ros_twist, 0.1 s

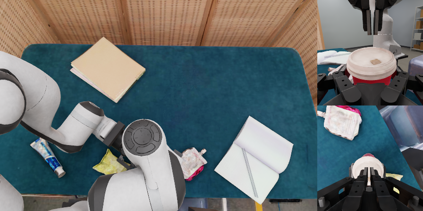R 224 16 177, 0 0 -100, -88 47 0, 6. L 235 27 96, -48 -88 -3, -88 48 -2, 74. Camera 143 -20 861, 37 4 -93, 10 -99 0

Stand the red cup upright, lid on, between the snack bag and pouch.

right_twist: {linear: {x: 0.000, y: 0.000, z: 0.000}, angular: {x: 0.00, y: 0.00, z: 0.00}}
right_gripper: {position: 0.006}
left_twist: {linear: {x: 0.000, y: 0.000, z: 0.000}, angular: {x: 0.00, y: 0.00, z: 0.00}}
left_gripper: {position: 0.073}
